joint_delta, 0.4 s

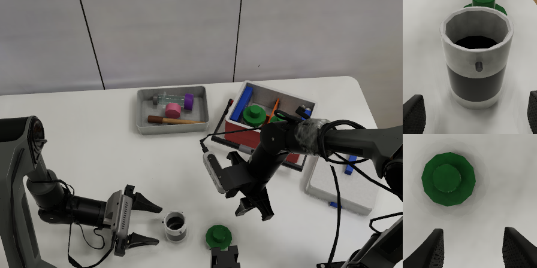R joints 38 90 -46 26 45 -88, 178 -83 112, -10 33 -94, 95 31 1, 40. L joints 0 126 -26 94 -65 5, 174 101 43, -12 -90 -42, -99 13 1, 71. Camera -211 34 919, 58 -6 -81, -10 -99 0

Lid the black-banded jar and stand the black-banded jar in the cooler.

R541525500509496460501 L500500500500500500501
